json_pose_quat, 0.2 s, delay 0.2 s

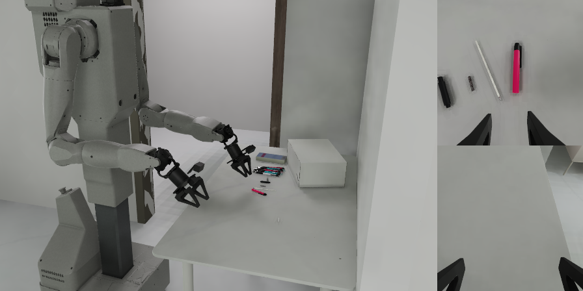R 597 -289 149, 79 -8 -61, 0 -99 12, 89. L 636 165 74, 60 -19 -78, -32 -95 -1, 33. Base. Camera 1140 -1572 869, -33 88 -34, 94 35 0
{"right": {"position": [0.597, -0.289, 0.149], "rotation": [0.055, 0.897, 0.026, 0.437], "gripper": 0.089}, "left": {"position": [0.636, 0.165, 0.074], "rotation": [0.046, 0.931, -0.153, 0.328], "gripper": 0.033}, "base": [0.000, 0.000, 0.000]}

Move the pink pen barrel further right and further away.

{"left": {"position": [0.638, 0.155, 0.064], "rotation": [0.057, 0.931, -0.165, 0.319], "gripper": 0.034}}
